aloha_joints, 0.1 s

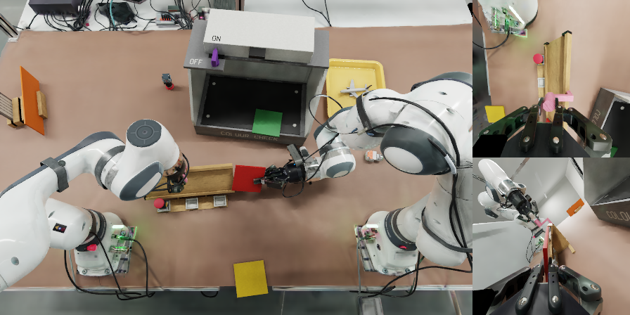R joints 53 28 -8 -152 127 91 -140, 171 -51 93, -18 98 -9, 77 8 -63, 7. L joints -19 -41 -49 -158 -36 124 -134, 150 203 208, -1 -1 -100, 100 8 -1, 26. Camera -88 16 1042, 35 1 -94, 0 -100 -1
[-0.325, -0.722, -0.863, -2.755, -0.628, 2.166, -2.339, 0.31, 0.923, 0.495, -0.136, -2.649, 2.210, 1.592, -2.443, 0.08]

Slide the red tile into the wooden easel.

[-0.317, -0.695, -0.886, -2.766, -0.635, 2.202, -2.336, 0.00, 0.931, 0.523, -0.125, -2.634, 2.242, 1.596, -2.469, 0.00]
